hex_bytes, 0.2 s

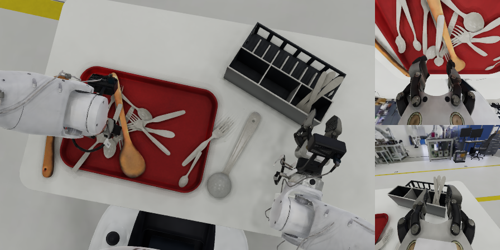R 318 805 159, 31 -1 95, 95 3 -31, 44. L -216 928 143, 0 100 0, 98 0 -20, 45. Camera 998, 0 99 17, 100 0 0

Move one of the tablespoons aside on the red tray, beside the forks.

8347F57CE80F8037FDA088008008008008008009F0
